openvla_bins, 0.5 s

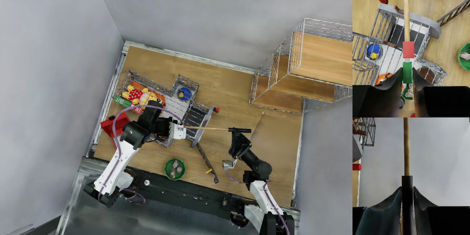R 262 63 885, -70 -71 1, -1 -1 -100, 18. L -11 39 874, 74 5 67, -8 100 1, 14. Camera 1117, 0 -19 -98

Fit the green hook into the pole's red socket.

118 135 128 128 128 114 0 143 130 121 129 141 135 0
